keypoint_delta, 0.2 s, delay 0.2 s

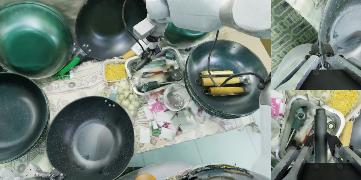R 39 837 462, -14 98 -12, -68 -1 74, 27. L -251 857 14, 11 97 20, 54 -23 81, 7. Camera 939, 0 93 37, 100 0 0

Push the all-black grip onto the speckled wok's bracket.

R410485464506500521533501468 L500500500496502495504498506
